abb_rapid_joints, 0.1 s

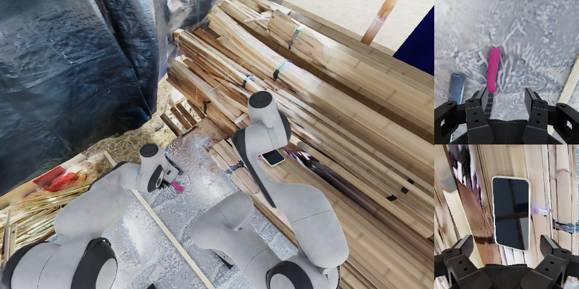R joints -8 -66 -42 -148 -55 95 118, 104 -597 368, -6 -30 -95, 18 93 -31, 85. L joints -27 14 -23 -128 9 141 63, 352 -186 135, 0 0 -100, -27 96 0, 48. Camera -104 -105 1156, 37 -35 -86, -69 -72 0
T_ROB_R: MoveAbsJ [-8.1,-65.6,-42.3,-147.8,-55.1,94.6,117.7], vmax, fine, tool0;
T_ROB_R: g_MoveTo 84.9;
T_ROB_L: MoveAbsJ [-27.3,14.3,-22.7,-127.9,8.9,140.7,63.4], vmax, fine, tool0;
T_ROB_L: g_MoveTo 48.2;

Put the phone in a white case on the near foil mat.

T_ROB_R: MoveAbsJ [-10.2,-67.5,-47.0,-151.2,-61.4,98.8,115.8], vmax, fine, tool0;
T_ROB_R: g_MoveTo 84.6;
T_ROB_L: MoveAbsJ [-29.1,22.0,-22.2,-122.2,13.3,141.8,65.6], vmax, fine, tool0;
T_ROB_L: g_MoveTo 48.0;
